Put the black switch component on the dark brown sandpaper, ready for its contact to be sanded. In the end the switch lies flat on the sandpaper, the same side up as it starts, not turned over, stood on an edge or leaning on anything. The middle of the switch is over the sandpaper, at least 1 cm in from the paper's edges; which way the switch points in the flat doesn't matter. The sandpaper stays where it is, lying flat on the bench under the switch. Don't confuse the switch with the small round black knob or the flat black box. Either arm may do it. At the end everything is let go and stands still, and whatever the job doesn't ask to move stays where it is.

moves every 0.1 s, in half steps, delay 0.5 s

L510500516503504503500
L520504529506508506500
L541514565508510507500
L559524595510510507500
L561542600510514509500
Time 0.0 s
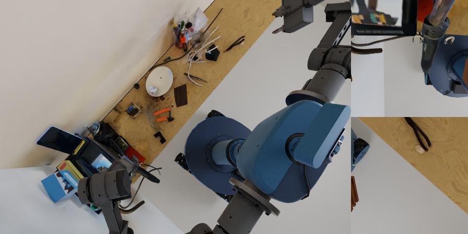C579 R610697386473595514498485599068 L460699230500600500559500581068

L559558595509516511500
L551576585511514512500
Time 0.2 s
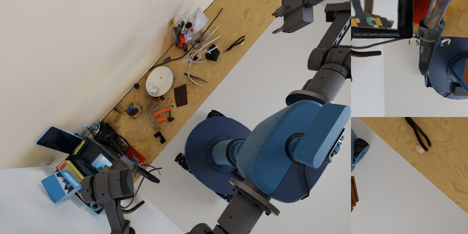C579 R610697386473595514498485599068 L462699233497600502561500579068

L547590573511514512500
L540604562512514510500
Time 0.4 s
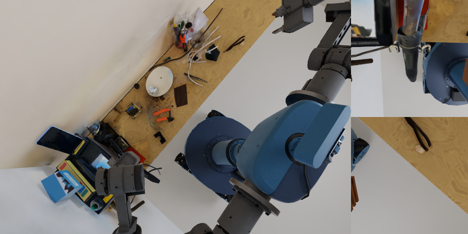C579 R610697386473595514498485599068 L468701244493600507564499577068

L532612552512514510500
L522602536510512509500
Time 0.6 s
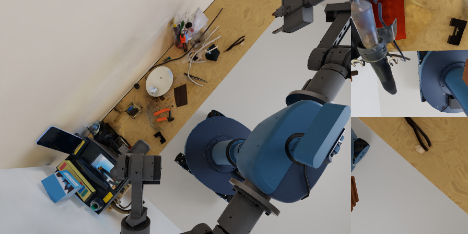C579 R610697386473595514498485599068 L474707255489599512568499573068

L518592522508512509500
L509562513505506506500
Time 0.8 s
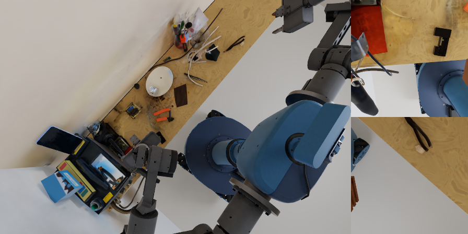C579 R610697386473595514498485599068 L479716263485597517572499570068

L508540502502502501500
L502520499
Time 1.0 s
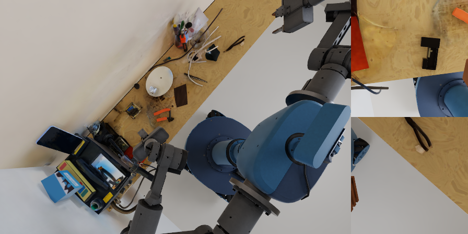C579 R610697386473595514498485599068 L482728270481596523576499566068

L501508496
L499504496
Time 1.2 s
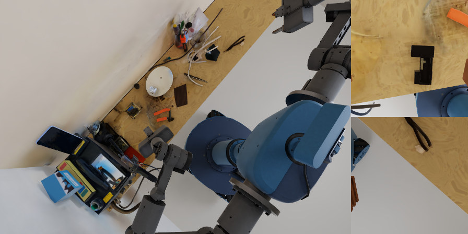C579 R610697386473595514498485599068 L484738273479594527579500562068

L499504496
L501504496
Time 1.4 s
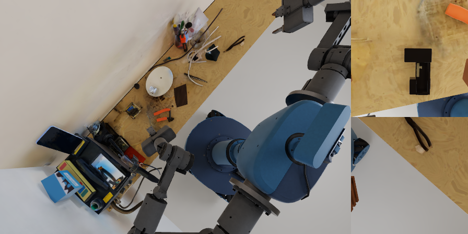C579 R610697386473595514498485599068 L485742274478593528579500561068

L501504496
hold
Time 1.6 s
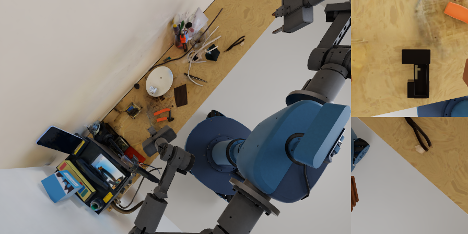C579 R610697386473595514498485599068 L486742274479593528580500561068

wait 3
L508508494496500499500
L516514488494502498500
L527526481495502496492
L532536476495500494492
L527544479493500496492
L522550484493500496494
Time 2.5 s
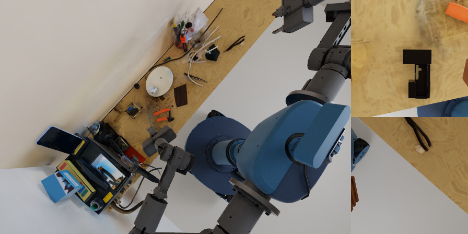C579 R610697386473595514498485599068 L486743273479594527579500561068

L515550492497500497493
L507548498499500498494
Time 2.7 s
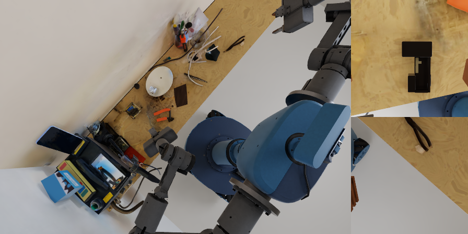C579 R610697386473595514498485599068 L489746271480595526580500560064

L502538501
L499530502
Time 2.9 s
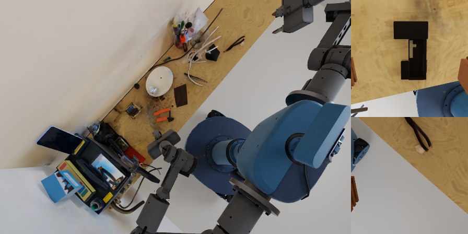C579 R610697386473595514498485599068 L492750268482596523580500560058

L499520502
L500512500
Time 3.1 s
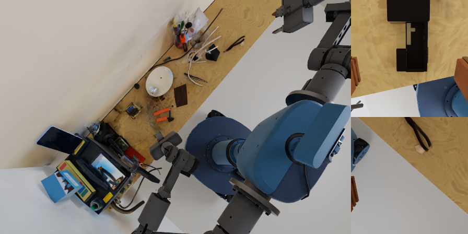C579 R610697386473595514498485599068 L494756267483596522580501560054

L500506500500500500460
L500502500500500500460
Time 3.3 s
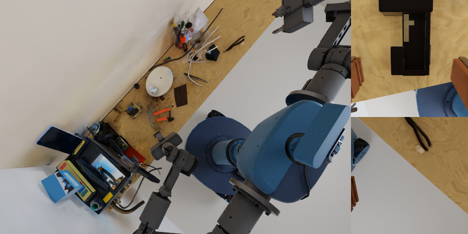C579 R610697386473595514498485599068 L494760267484596521580500560053

L500500500500500500473
L500500500500502500476
